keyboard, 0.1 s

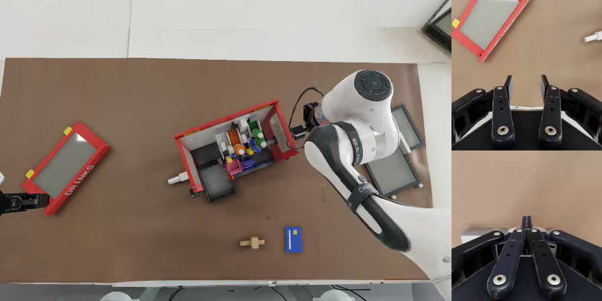R 276 772 182, 0 100 0, 35 0 -94, 1. L -399 549 -30, 0 100 0, 100 0 6, 41. Camera 890, 2 99 14, 100 -2 0

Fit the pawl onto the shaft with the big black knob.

R> a2 s1 x1
